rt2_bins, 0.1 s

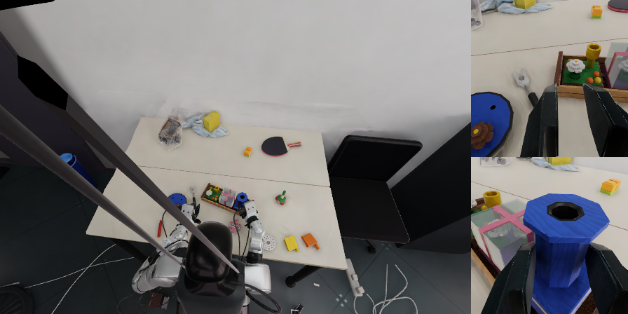R 351 -80 78, 88 44 -18, 45 -89 3, 36. L 297 132 106, 95 -18 -26, -19 -98 0, 21. Camera -119 -57 1012, 62 3 -79, 8 -100 3

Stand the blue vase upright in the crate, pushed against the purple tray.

0 128 128 125 128 128 128 189 128 128 128 128 128 128 191
